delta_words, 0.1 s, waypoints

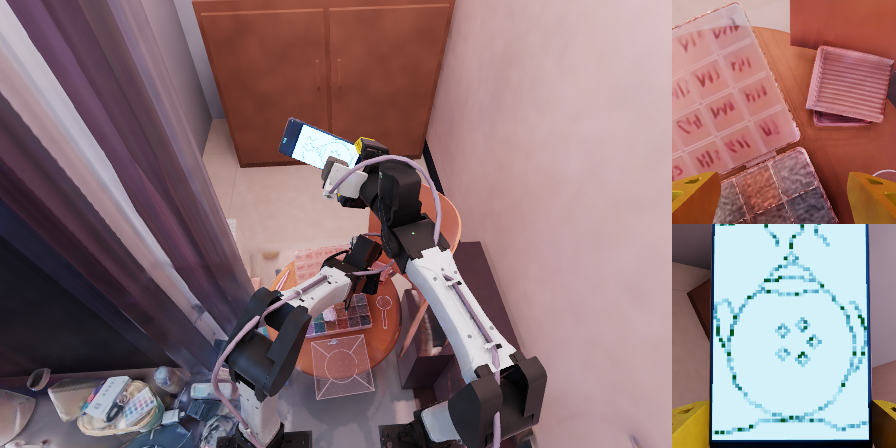R 25 463 555, -41 10 90, 38 -88 28, 75. L 45 810 500, 12 82 55, 97 3 -25, 65. Camera 894, -1 76 65, 100 2 0

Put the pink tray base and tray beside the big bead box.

R tipaway 0 close 41 L right 3 down 11 near 2 tipaway 1 ccw 4 tipleft 1 open 1
